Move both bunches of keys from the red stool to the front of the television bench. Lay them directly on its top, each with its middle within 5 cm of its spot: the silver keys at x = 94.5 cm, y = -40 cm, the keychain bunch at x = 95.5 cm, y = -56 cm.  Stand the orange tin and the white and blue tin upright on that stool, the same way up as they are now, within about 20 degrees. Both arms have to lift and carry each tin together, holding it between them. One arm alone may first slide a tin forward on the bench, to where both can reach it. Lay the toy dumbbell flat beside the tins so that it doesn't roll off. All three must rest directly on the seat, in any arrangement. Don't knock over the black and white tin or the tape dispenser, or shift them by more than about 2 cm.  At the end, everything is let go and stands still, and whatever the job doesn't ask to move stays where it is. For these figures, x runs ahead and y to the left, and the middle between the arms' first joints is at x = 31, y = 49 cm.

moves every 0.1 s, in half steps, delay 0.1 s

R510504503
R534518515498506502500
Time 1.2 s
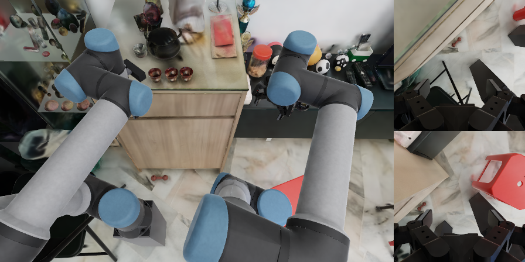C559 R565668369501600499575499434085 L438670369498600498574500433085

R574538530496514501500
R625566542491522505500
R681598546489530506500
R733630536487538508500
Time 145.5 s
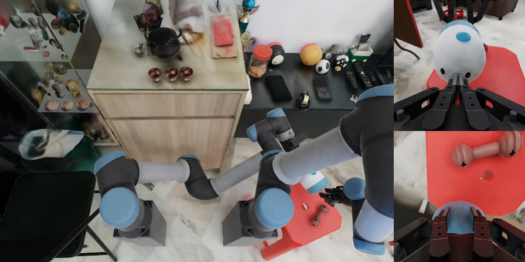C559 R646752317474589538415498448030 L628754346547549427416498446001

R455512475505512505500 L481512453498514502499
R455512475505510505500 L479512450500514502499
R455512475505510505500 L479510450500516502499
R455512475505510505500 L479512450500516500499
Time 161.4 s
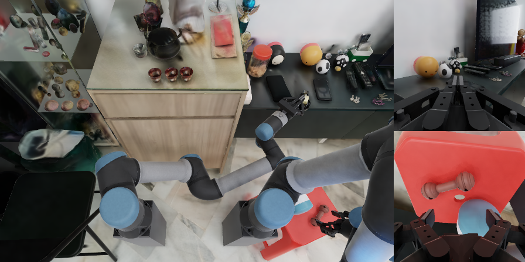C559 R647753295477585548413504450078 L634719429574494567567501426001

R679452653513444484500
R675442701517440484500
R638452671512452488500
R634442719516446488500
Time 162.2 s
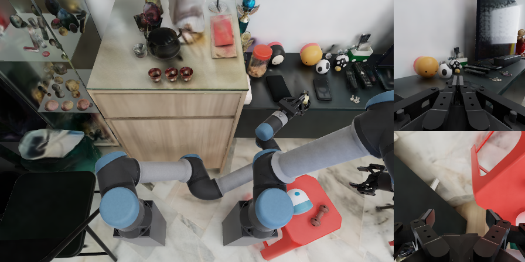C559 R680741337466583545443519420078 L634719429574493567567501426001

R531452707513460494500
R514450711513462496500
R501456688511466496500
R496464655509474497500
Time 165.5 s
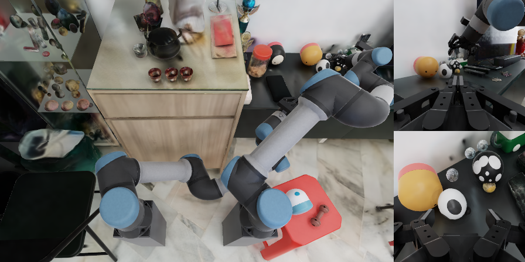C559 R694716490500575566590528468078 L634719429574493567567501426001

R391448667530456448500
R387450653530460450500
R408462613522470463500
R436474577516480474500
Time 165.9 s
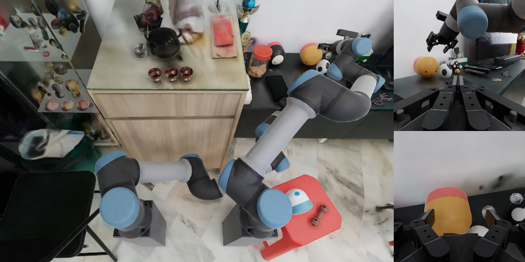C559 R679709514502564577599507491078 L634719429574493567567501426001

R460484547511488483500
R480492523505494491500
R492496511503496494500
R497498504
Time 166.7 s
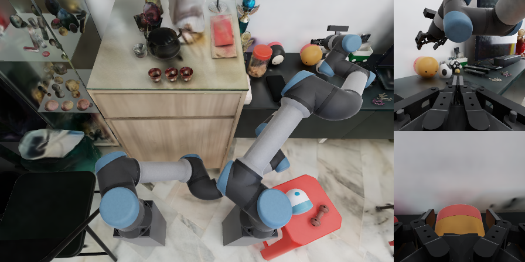C559 R674707520502560580600500497078 L634719429574493567567501426001

R500508510
R501514518
R502520529
R501526535
R500528538
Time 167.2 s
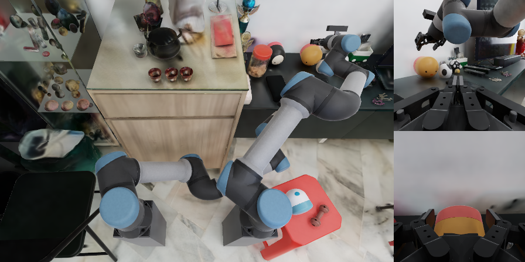C559 R674708522502560580600500498078 L634719429574493567567501426001

R500528538
R500526536
R499522530
R500522526
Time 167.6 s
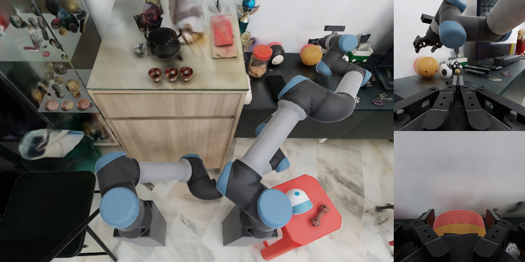C559 R674711526502560580600500498078 L634719429574493567567501426001

R500522524
R501522522
R501522520
R501520518
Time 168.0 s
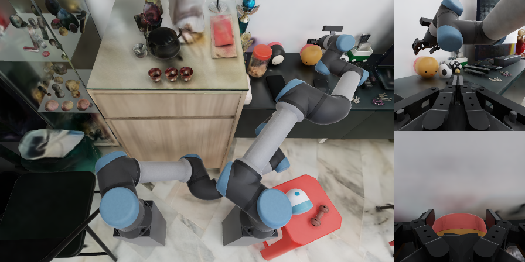C559 R674714530502560580600500498078 L634719429574493567567501426001

R500518516
R500516514
R500516514
R500514512
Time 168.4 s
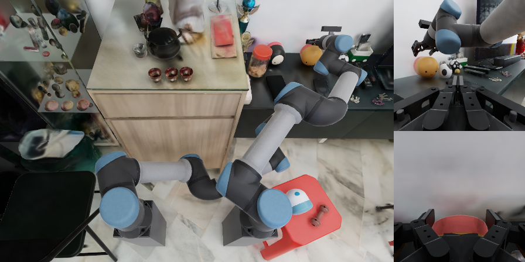C559 R674716532502560580600500498078 L634719429574493567567501426001

R500514512
R500512510
R501510508
R499508506
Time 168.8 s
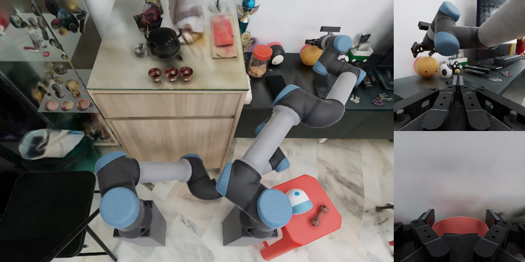C559 R674718533502560580600500498078 L634719429574493567567501426001

R499508504
R500510502
R500510502
R500510500
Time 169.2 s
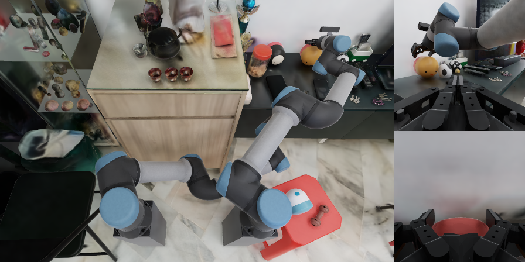C559 R674718534502560580600500498078 L634719429574493567567501426001

R500510500
R500510500
R502508500
R502508500
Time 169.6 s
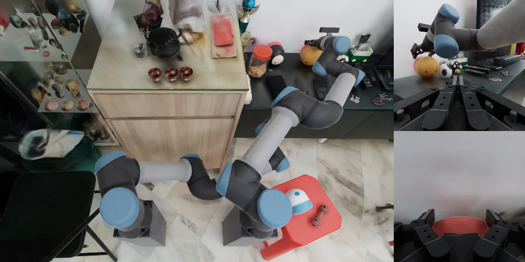C559 R674719534502560580600500498078 L634719429574493567567501426001

R502508500
R500508500
R500510500
R500512500
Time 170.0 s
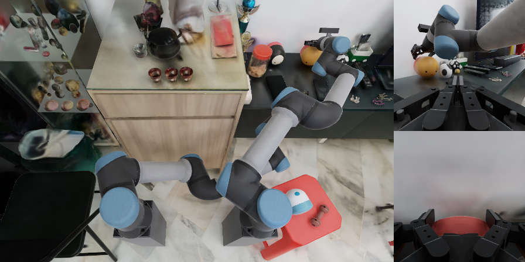C559 R674720534502560580600500498078 L634719429574493567567501426001

R500510500
R500510500
R500510498
R500510498
R500510498
R500510498
R500510498
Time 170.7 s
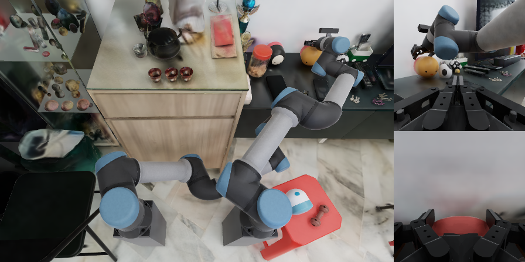C559 R674720534502560580600500498079 L634719429574493567567501426001

R500510498
R500510498
R500510498
R500510498
R500510498
R500510498
R500510498
R497510495
R495510493
R490510486
R485510481
R477508476
R472508471
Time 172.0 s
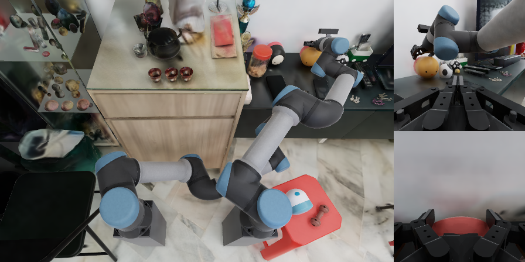C559 R673721533502560580600500497079 L634719429574493567567501426001

R466506469490502502500
R465506466482502501500
R465506464473504502500
R467502465467506501500
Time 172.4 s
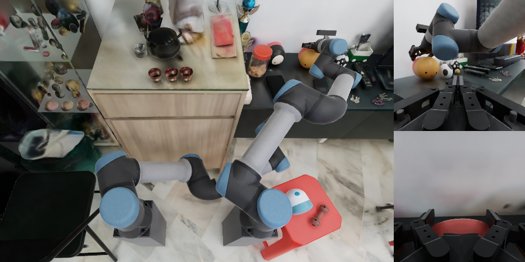C559 R670722530502562578600500497079 L634719429574493567567501426001

R473498464465508503500
R479494462465512503500
R484492461465514503500
R486490461465516503500
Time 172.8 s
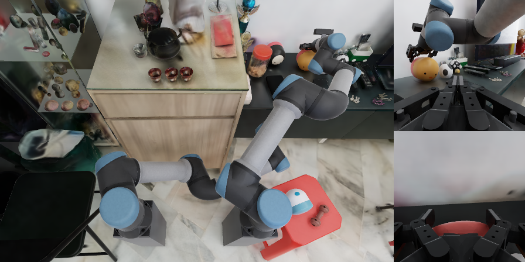C559 R666724525504574567600501493079 L634719429574493567567501426001

R486488461465518503500
R488488460467518503500
R488486460467518503500
R488484460467518503500
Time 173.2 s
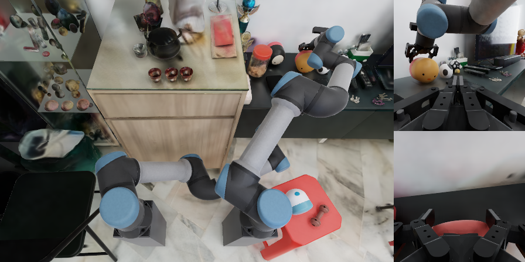C559 R665725520507584554599501485079 L634719429574493567567501426001

R488482462475518504500 L497502508495496505499
R488482462481518503500 L493504517491492509499
R488480462490520500500 L490506525486490512499
R488480460496520499500 L487508530482486513499
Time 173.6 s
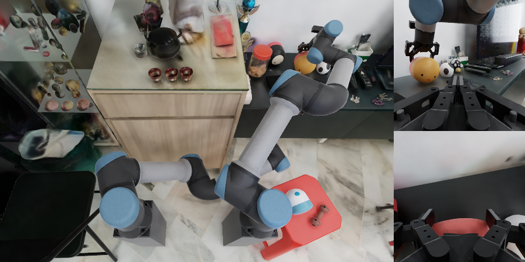C559 R663725515510589544598501478079 L634720430573497568568501427001

R488482460498520500500 L487508532481486515499
R488482460500518500500 L485508534481484515499
R488482460500518500500 L484506536481484515499
R488482460502518498500 L484504536481484515499
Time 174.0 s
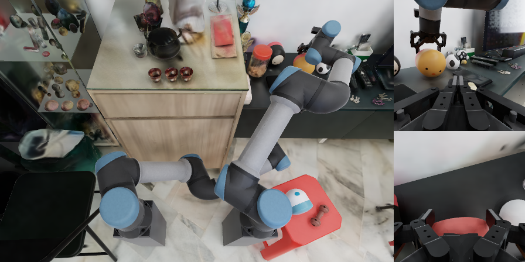C559 R662725511513590542596500471079 L633722433569506572572500431001

R491484468502514498500 L488498528486486512499
R492484471502514498500 L488496528486486512499
R492484472502512498500 L488496528486486510499
R495484479502510498500 L488494523489490508499
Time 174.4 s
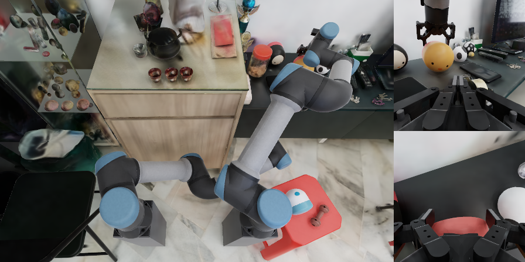C559 R661724507515590542594500465079 L631724437564515575576500435001

R495484481502508498500 L488494524489488508499
R496484485500508500500 L488494523489490508499
R496484487500506500500 L488494523489490508499
R499486496498504502500 L491492521489490506499
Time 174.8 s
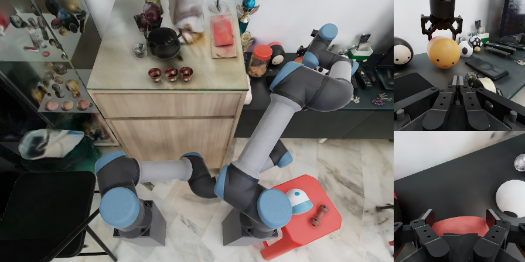C559 R660724504517590541592500461079 L630725439560522577579500439001

R502488502494502501500 L491492519491492507499
R503488509491502503500 L491490517491492505499
R504490511489502504500 L492490515493492505499
R506494513489500504500 L492490513493494503499
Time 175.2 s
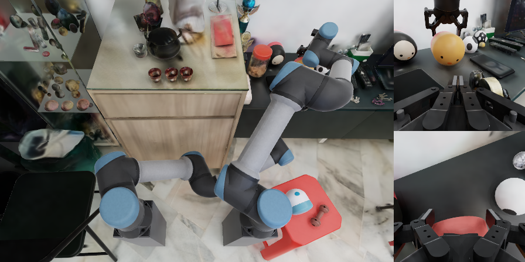C559 R660724504517591538592500460079 L629725442556528578581500442001

R506496513491500505500 L494490513495494503499
R504496511491500503500 L494490511496496501499
R504498511493500503500 L495488509498496502499
R505498509493500503500 L497490510498496502499
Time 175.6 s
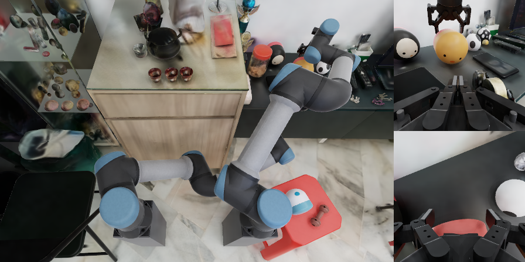C559 R661724506515593534592500460079 L628725443554531579582500443001

R505498509493500503500 L497490508
R503496509493500503500 L497492508498496502499
R503496509 L497492508
R503496509496500501500 L497494508496496501499
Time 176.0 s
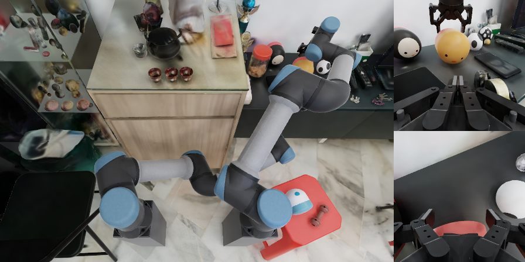C559 R661724507514594532592500460079 L628725443553532579583501444001

R503496509496500501500 L497494508
R503496509496500501500 L497494508495498503499
R503498507494500501500 L497494508
R503498507493500503500 L497494508497498504499
